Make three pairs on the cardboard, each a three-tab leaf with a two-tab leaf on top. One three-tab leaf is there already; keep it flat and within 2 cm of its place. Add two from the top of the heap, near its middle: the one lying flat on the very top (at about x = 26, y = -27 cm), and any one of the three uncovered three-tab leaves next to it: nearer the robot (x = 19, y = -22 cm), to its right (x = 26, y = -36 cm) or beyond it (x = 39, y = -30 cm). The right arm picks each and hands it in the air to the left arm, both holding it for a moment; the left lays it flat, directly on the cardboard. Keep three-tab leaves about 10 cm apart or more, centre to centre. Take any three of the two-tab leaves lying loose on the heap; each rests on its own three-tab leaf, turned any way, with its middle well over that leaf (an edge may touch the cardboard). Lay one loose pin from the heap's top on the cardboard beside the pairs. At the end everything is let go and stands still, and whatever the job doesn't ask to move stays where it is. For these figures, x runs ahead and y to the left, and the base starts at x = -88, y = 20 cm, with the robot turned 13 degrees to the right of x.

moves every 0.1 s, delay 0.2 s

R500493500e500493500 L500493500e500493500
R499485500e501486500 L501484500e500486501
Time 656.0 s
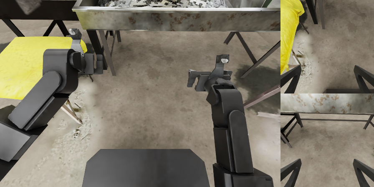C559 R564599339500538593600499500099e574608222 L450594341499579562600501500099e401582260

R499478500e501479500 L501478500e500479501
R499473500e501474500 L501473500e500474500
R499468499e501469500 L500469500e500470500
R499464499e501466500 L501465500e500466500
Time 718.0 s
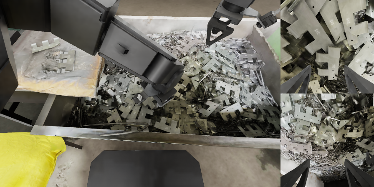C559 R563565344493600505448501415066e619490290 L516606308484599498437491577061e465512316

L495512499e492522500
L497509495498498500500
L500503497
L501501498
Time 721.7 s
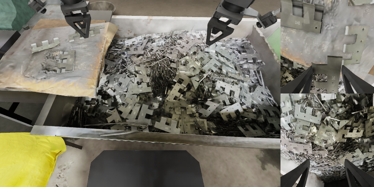C559 R563565344493600505448501415066e619490290 L454564354498600500465500594052e411489298

L476516518
L485520512
L497516505
L502511502
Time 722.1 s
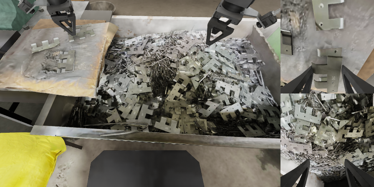C559 R563565344493600505448501415066e619490290 L440570363499600501463499593052e411494299

L504502502
L504498502e499504500
L504496502e499503500
L504498501
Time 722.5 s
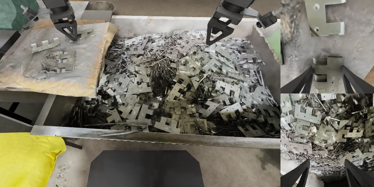C559 R563565344493600505448501415066e619490290 L439575363499600500463499593052e411497300

L501498501
L502497501
L501497501
L501497501
L501498500
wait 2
L501499500500501500514
L501499500500501500512
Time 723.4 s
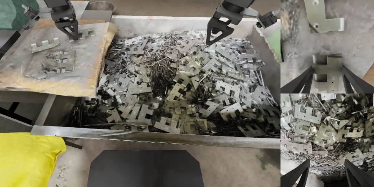C559 R563565344493600505448501415066e619490290 L440574364500600501463499593052e411498300

L500499500500500500509
hold
hold
hold
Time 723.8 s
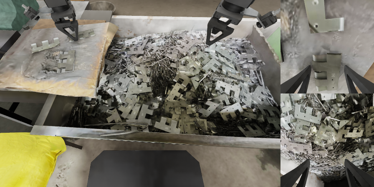C559 R563565344493600505448501415066e619490290 L440574364500600501464499593062e411498300

L501491499
L502482499
L511473495
L519471490501502500500
L533482478500505500472
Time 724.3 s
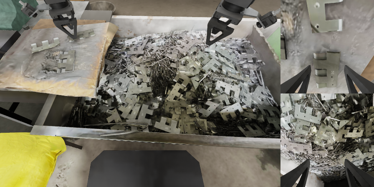C559 R563565344493600505448501415066e619490290 L440571364499600501462499593062e411496300

L540493471500504500472
L549499463499506500484
L554499460499506500500
L557498459499507500500
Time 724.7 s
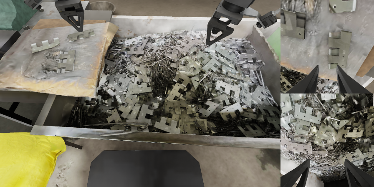C559 R563565344493600505448501415066e619490290 L452565358497600503463496593033e411491298

L560498458499508500500
L559504458499508501500e527487511
L556510459499508501500e532490514
L550521460499508503500
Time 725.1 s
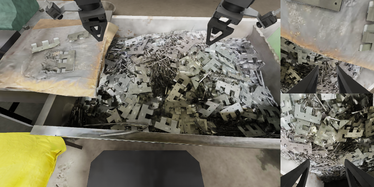C559 R563565344493600505448501415066e619490290 L472565345497600504466495594033e415488300

L546530461499507503500
L542540462498507503500
L539545463498508503500
L530548470498508503500
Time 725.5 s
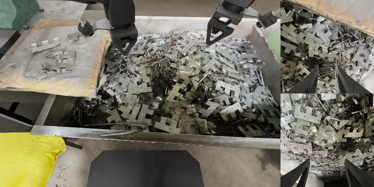C559 R563565344493600505448501415066e619490290 L491569335496600507471492595033e427487305

L523548475498507503500
L509546485498504503500e516539511
L502543492499502502500e506540508
L499537496
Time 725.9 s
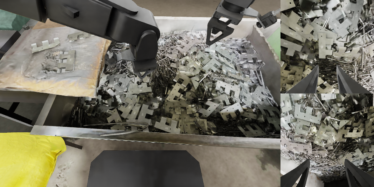C559 R563565344493600505448501415066e619490290 L505589324494599508482491598033e441498313

L497528503
L496519505
L497516502e496522500
L498511499e496519500
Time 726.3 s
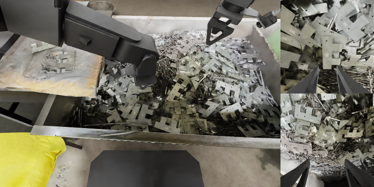C559 R563565344493600505448501415066e619490290 L505601323494600507482492598033e443510315

L501507497497499499500
L497500503
L497498506
L497498505
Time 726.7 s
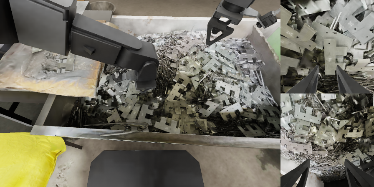C559 R563565344493600505448501415066e619490290 L506606321493600506484493599033e443515315

L497498505
L498499503
L498499501
hold
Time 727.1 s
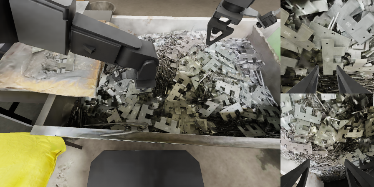C559 R563565344493600505448501415066e619490290 L505606322493600507484492598033e443515315

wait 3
L500503499
L499506498
L498507497501500500500
L498508498e495514499
L498512496e495518499
L501512494
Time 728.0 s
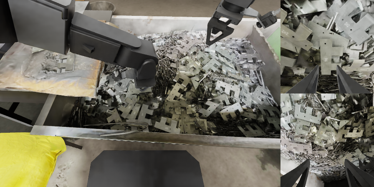C559 R563565344493600505448501415066e619490290 L505606324493599508482491598033e442516315

L501508499
L501507501
L500507500
L500508498
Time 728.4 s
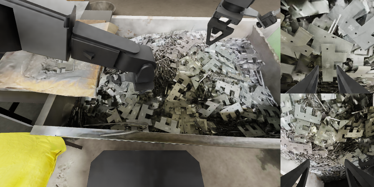C559 R563565344493600505448501415066e619490290 L504609323493600507482492598033e441520315

L501508498e498512499
L501507498e498513499
L501506497
L499503500
